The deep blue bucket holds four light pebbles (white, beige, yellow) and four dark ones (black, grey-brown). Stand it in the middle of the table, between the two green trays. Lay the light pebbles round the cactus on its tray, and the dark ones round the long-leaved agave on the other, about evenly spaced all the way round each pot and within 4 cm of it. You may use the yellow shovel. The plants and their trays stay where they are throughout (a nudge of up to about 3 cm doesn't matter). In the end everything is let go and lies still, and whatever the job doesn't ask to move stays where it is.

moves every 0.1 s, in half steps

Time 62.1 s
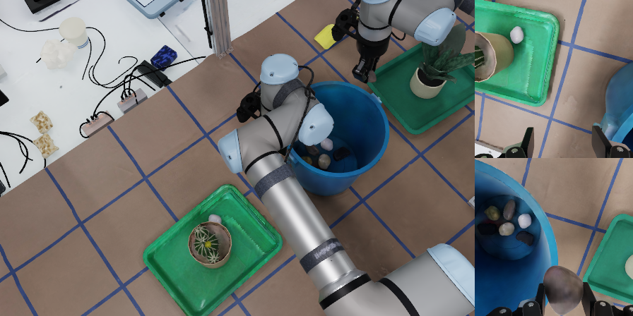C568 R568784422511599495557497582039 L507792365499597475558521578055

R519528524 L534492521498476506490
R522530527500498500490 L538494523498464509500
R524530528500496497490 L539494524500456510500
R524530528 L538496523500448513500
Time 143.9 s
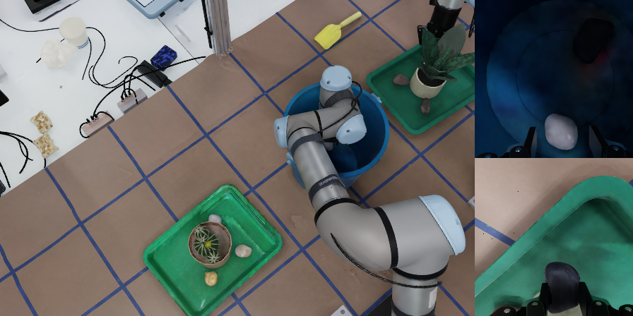C568 R639854482491590458598500479033 L550853405505599487400506507055

R502506497 L501512498
R502506497 L500512500
R503504500 L500510500
L500508500
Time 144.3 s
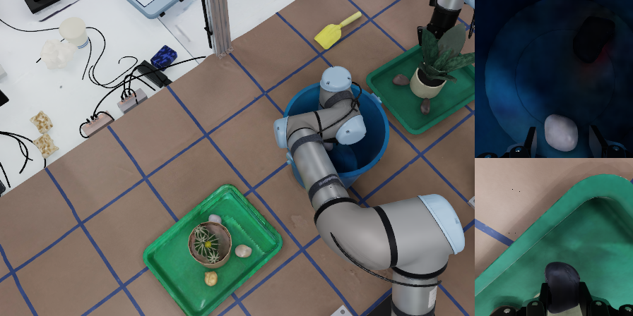C568 R639855482491590458598500479033 L550854405505599487400506507055

L501506498
L501504498
L501504498
hold
hold
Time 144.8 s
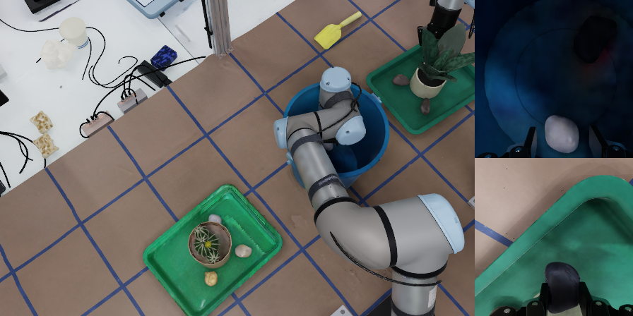C568 R640855482491591458598500479033 L550855405505599487400506507055

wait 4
R498504499 L502502501498502499500
R498508496 L502508501
R498514493 L502512501498502496500
R496518492 L502516501
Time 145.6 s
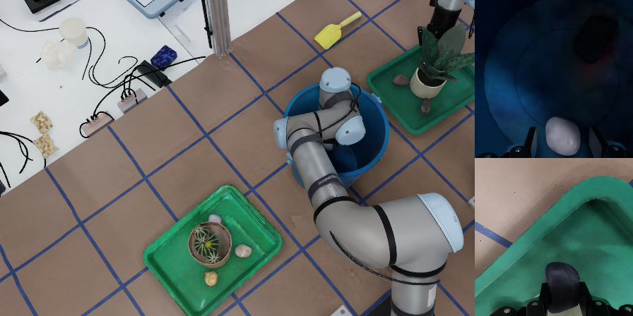C568 R640856482491591459598500479033 L550856404506599486401507507055

R497522490500502500490 L500518503
R496522492 L500520503
R496522492 L500520503
R496522492 L500520500
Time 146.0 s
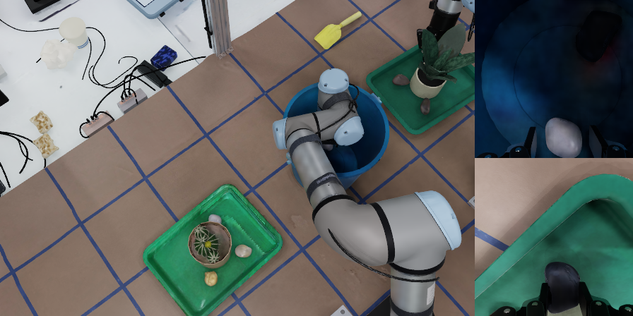C568 R640858481491591459598500479033 L550858405507599486401508508055

R496518492 L500518500
R495516494 L500516500
R496514495 L500514500
R496512495 L500512500
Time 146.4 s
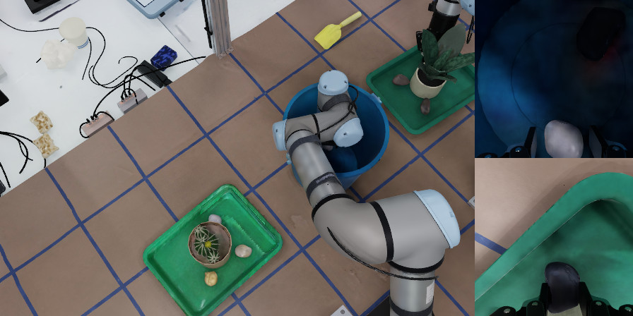C568 R640860481491591459598500478033 L550860405507599486401508508055

R496510495 L500508500
R496508495 L500506500
R498506496500500500524 L500504500500500500460
R497506498500500500524 L500502500500500500460
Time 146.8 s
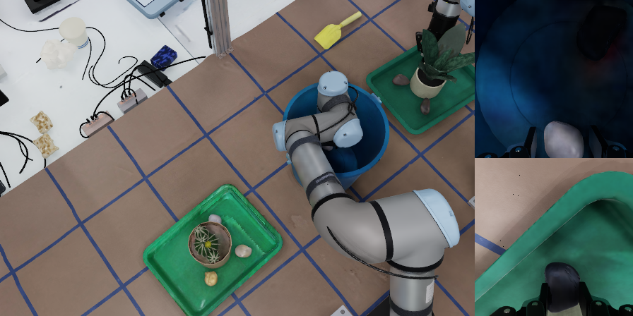C568 R640861480491591459598500478033 L550861405507599486401508508055

R497504498500500500524 L500502500500500500460
R497504498500500500524
R497504498500500500522 L500500500500500500461
R497502498500500500506 L500500500500500500463
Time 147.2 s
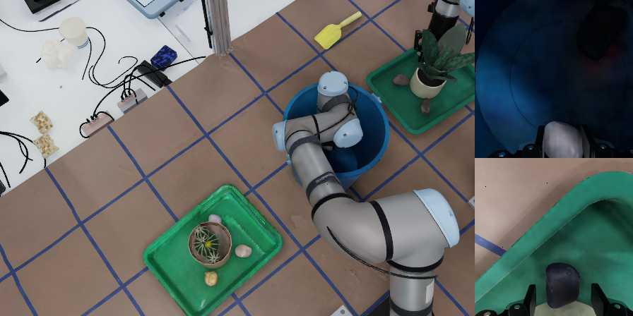C568 R639861480491591459598500478057 L550861405507599486401508508038

L500500500500500500463
L500500500500500500463
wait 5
R501490506 L498490499
R500482510 L498480499
R492464521 L495458496
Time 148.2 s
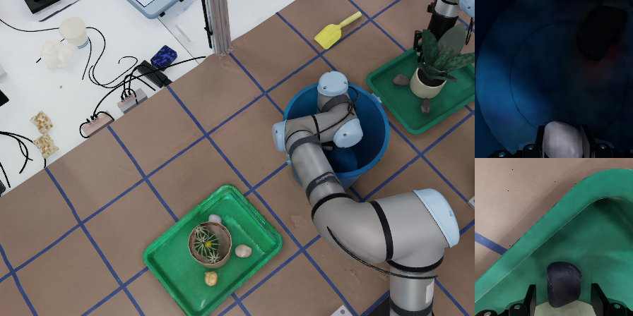C568 R639860480491591459598500478057 L550861404507599486401508508038

R483448532 L492438494
R464428548 L486410492
R446414559 L481390486
R426402565 L474370475
